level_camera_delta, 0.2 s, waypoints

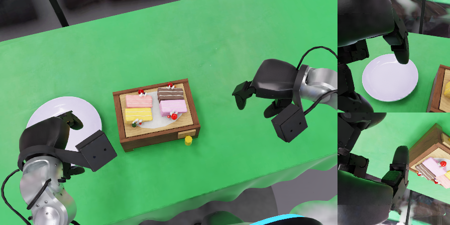R 189 595 269, -11 99 -5, -95 -9 29, 44, tips 13 53 133, 12 106 128, -32 41 64. L -182 584 178, 22 97 10, 13 7 -99, 76, tips -2 -41 124, -2 -131 133, -39 -44 57. Camera 771, 0 92 40, 100 0 0

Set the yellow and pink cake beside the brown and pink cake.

R500500500500500500506t500501500i500499500 L489494493502500499497t500500500i500500500
